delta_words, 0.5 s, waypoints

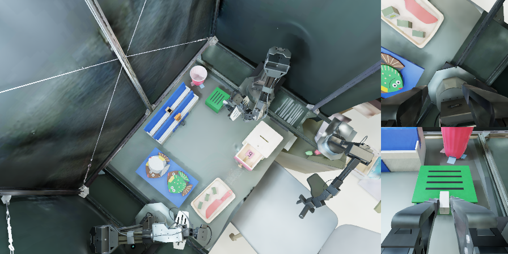R 192 1421 464, -64 56 52, 63 0 77, 14. L -55 1277 -172, 0 100 -1, -14 -1 -99, 52. Camera 1511, -1 97 22, 100 1 0

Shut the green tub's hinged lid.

R right 2 down 14 away 1 tipaway 7 ccw 1 tipleft 7 close 14 L right 0 tipaway 0 open 1
